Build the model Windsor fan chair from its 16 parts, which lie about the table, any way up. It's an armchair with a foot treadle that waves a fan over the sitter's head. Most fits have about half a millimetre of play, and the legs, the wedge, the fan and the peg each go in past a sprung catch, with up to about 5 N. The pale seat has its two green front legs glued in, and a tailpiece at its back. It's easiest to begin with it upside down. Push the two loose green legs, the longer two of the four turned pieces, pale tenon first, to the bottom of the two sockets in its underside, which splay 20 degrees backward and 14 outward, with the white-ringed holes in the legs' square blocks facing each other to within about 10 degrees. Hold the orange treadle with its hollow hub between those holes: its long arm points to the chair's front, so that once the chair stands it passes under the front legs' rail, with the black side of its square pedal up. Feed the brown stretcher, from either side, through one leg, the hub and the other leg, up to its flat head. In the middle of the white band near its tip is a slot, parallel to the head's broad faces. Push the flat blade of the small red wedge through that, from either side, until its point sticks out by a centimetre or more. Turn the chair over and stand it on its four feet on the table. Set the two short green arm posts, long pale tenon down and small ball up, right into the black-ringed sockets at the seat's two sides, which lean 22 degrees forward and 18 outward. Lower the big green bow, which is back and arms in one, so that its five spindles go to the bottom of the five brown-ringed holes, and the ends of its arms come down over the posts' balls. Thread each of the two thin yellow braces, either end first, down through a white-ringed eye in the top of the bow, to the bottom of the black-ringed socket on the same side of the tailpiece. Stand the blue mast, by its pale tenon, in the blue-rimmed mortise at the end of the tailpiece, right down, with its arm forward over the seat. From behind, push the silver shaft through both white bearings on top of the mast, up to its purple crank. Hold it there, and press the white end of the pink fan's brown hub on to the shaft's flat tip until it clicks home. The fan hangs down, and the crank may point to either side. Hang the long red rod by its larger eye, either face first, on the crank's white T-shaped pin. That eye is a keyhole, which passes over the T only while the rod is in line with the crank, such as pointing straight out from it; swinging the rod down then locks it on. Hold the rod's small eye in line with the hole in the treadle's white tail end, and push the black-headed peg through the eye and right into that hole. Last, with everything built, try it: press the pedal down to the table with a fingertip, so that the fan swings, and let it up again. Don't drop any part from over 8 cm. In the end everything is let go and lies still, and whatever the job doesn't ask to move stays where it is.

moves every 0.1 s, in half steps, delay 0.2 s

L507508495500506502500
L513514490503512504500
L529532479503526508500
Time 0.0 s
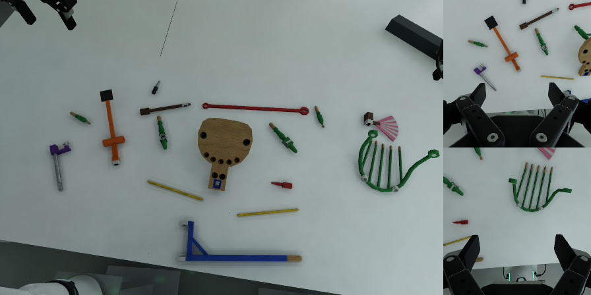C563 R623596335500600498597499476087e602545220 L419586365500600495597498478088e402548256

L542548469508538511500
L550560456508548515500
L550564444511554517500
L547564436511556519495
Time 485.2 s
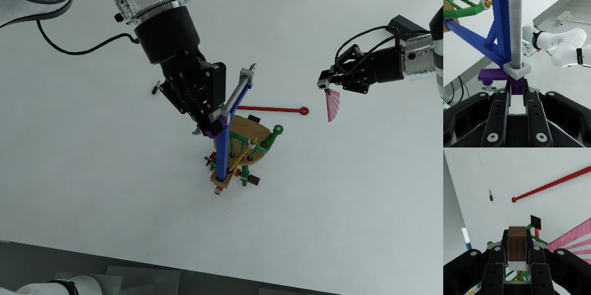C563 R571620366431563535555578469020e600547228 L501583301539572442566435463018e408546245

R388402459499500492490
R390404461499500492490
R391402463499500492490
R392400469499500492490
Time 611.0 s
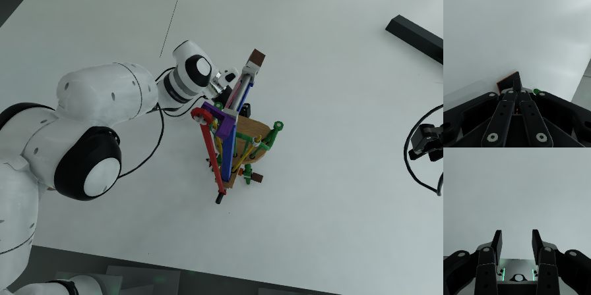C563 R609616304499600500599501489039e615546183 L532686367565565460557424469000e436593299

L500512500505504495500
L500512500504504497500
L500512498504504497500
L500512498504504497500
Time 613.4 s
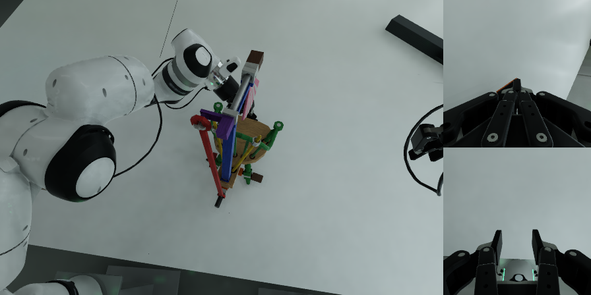C563 R609616304499600500599501489039e615546183 L535675369567564462553423464000e435590298

L471440468493500507500
L465438471493500507500
L459434472493500507500
L440430481495500509514
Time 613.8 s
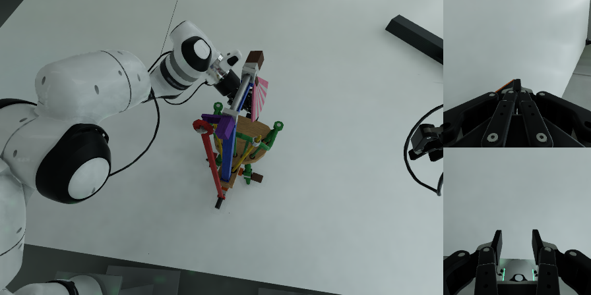C563 R609616304499600500599501489039e615546183 L535668368567563462552423464000e434587296

L425430490495500509505
L402440493496502511518
L384454494496502513507
L383468490496502513513
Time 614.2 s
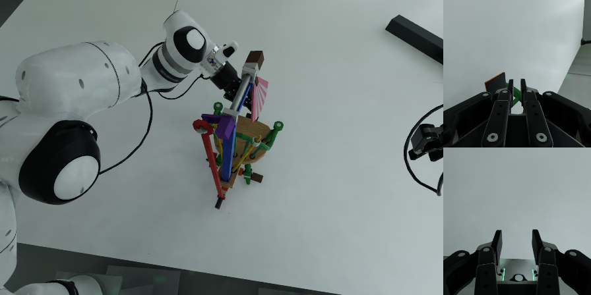C563 R609616304499600500599501489039e615546183 L531660369568562462552422465010e431583295

L380478487498502512514
L379482481500504510514
L377482477500506510513
L400482471499506508500
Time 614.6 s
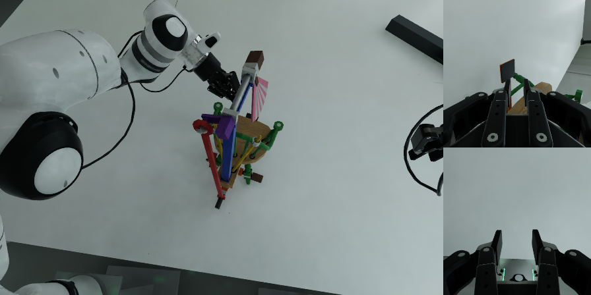C563 R609616304499600500599501489039e615546183 L518656372567563462554422466027e426579294

L398480470499504508512
L396480468499504508511
L383480466499504508510
L401482465499504508500
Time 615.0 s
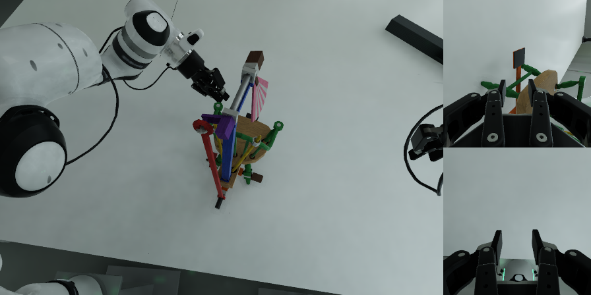C563 R609616304499600500599501489039e615546183 L506655373567564462554423466041e421575293

L397480462499504508505
L394478458499504506505
L386478455499504506500
L404478458497504507500
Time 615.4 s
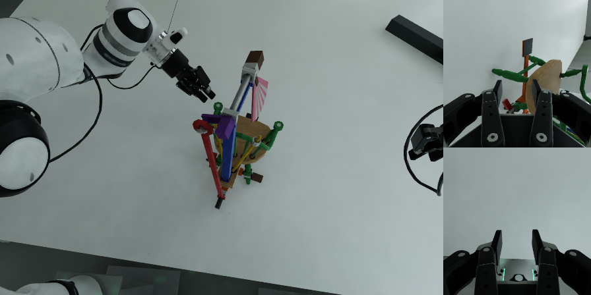C563 R609616304499600500599501489039e615546183 L496654373567564462554423466046e418572292

L406478456497504507500
L416478455497504507500
L420480454499504506500
L424482455499504504500
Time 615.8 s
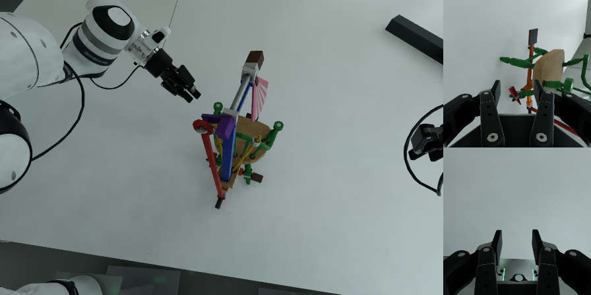C563 R609616304499600500599501489039e615546183 L485653372567564462554423467050e414568289

L432482456499504504500
L441484457497504505500
L447484458497504507500
L451484459497504507500
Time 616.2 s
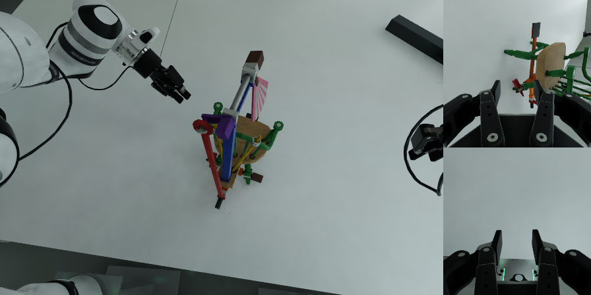C563 R609616304499600500599501489039e615546183 L477652371567563462554423467050e411566287

L453484461499506506500
L453484461499506506500
L453484461499504504500
L455484461499504504500
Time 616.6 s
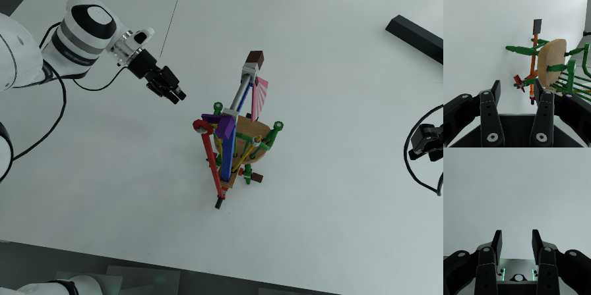C563 R609616304499600500599501489039e615546183 L474652370567563462554423467050e410565287

L462484462497504505500
L466484463497504505500
L472486464497504507500
L472486466499504506500
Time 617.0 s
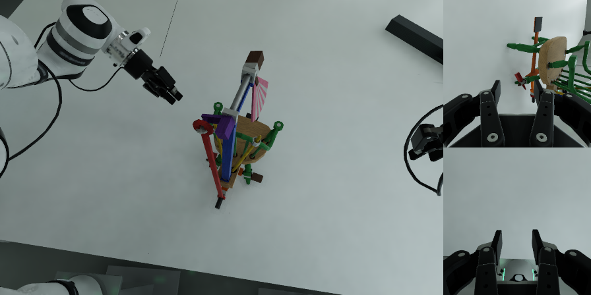C563 R609616304499600500599501489039e615546183 L471651369567563462554422467050e409564286

L472486466499504506500
L472486466499504506500
L477486469
L484490478
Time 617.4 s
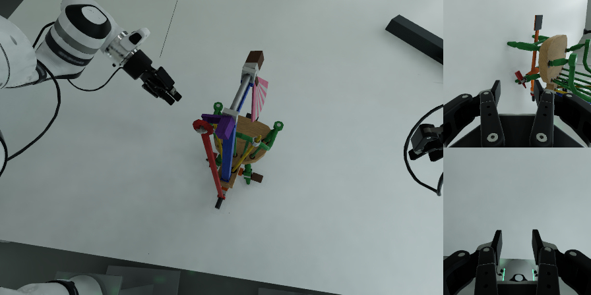C563 R609616304499600500599501489039e615546183 L470651368567563461554423467050e409564285

L492494487
L499502496
L502506502
L505508505
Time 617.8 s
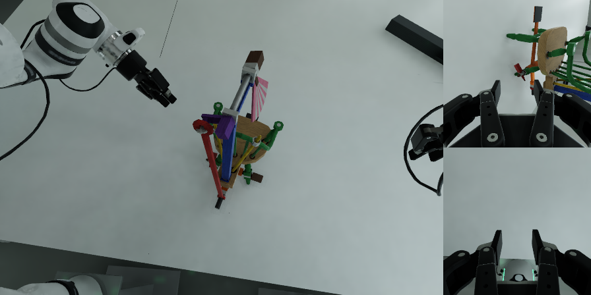C563 R609616304499600500599501489039e615546183 L467649365565564460555424467050e408561282

L505506507
L504506510
L502506510
L502506510
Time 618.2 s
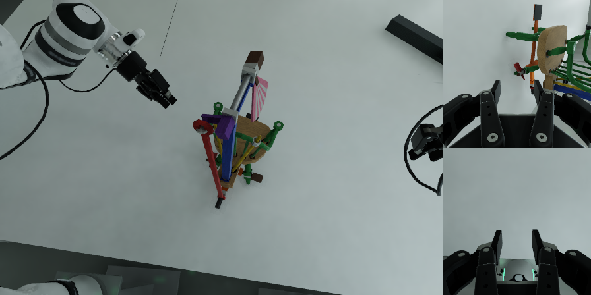C563 R609616304499600500599501489039e615546183 L468649364565564460555424467050e408561282

L502504510
L502504510
L504500510
L504498510
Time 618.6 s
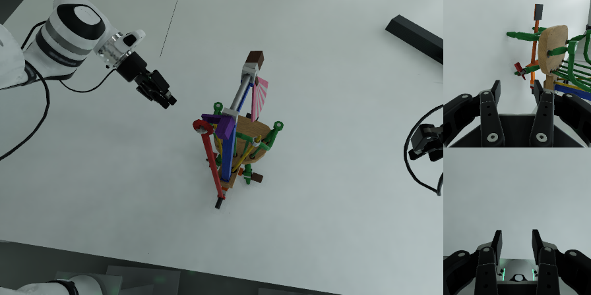C563 R609616304499600500599501489039e615546183 L467649364565565460555424467050e408561282

L503498508
L503498504
hold
hold
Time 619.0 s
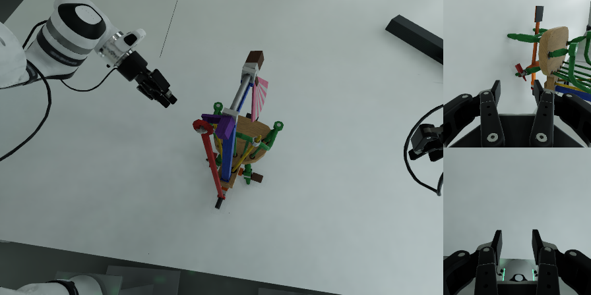C563 R609616304499600500599501489039e615546183 L468650365565565460555424466050e408561282

hold
hold
hold
hold
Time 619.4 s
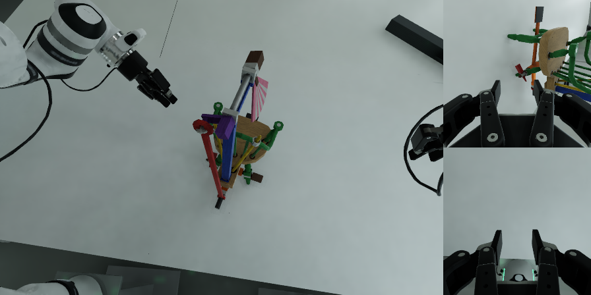C563 R609616304499600500599501489039e615546183 L468650365565565460555424466050e409562283

hold
hold
hold
hold
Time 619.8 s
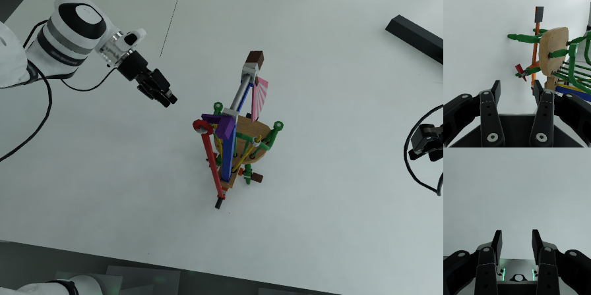C563 R609616304499600500599501489039e615546183 L468650365565565460555424466050e409562283

hold
hold
hold
hold
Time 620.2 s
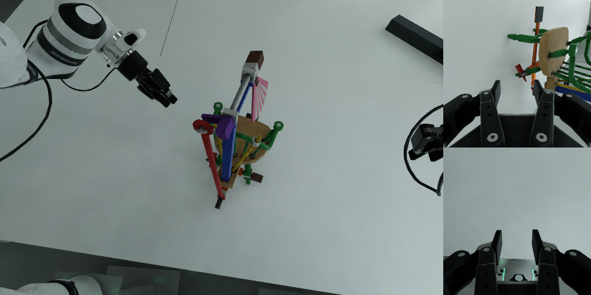C563 R609616304499600500599501489039e615546183 L468650365565565460555424466050e409562283

done
